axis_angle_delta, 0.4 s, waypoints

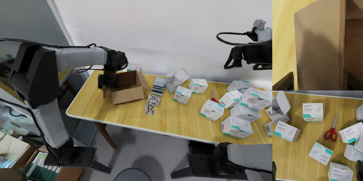R 275 -358 308, 45 -1 -89, -3 -100 -1, 98. L 337 199 91, 15 30 -94, 27 -93 -26, 63. Camera -75 -2 570, 64 6 -76, 6 -100 -3

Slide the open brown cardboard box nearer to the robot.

left position: 0.5 0.3 0.1; rotation: -0.30 -0.94 -0.15 3.3; gripper: 6.2
